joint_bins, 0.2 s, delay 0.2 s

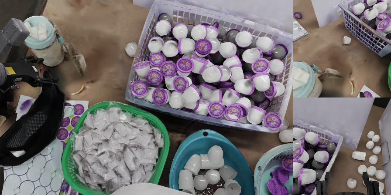R joints -5 15 24 -115 -13 51 49, 475 -330 221, 80 19 -57, 26 -97 4, 70. L joints -71 96 105 -99 -59 9 -30, 380 402 155, 50 -40 -77, -63 -77 -1, 70. Camera 114 54 900, 32 7 -94, 23 -97 0

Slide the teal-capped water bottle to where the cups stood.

128 128 128 128 128 128 128 255 131 119 132 153 124 110 118 255
